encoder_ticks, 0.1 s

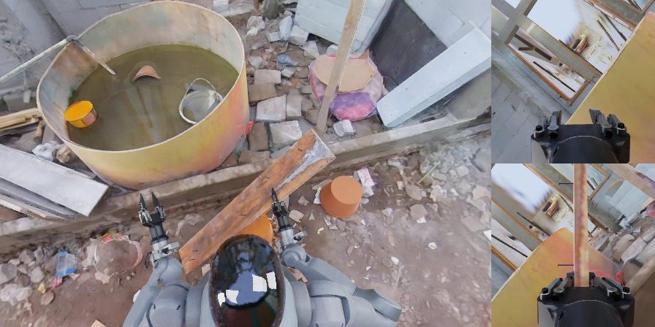R joints -65 41 -14 122 72 38 15, 467 -119 481, 96 25 12, 25 -60 -76, 19. L joints 112 -55 -46 -141 15 19 -39, 380 400 629, 90 34 27, 43 -54 -73, 50. Camera -1 -1 1568, 49 1 -87, 1 -100 -1
1304,2513,1892,3439,2873,2482,2219,19,3324,1421,1528,448,2215,2264,1600,50

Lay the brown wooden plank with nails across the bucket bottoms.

1216,2504,1946,3419,2905,2543,2152,0,3324,1421,1528,448,2215,2264,1600,50
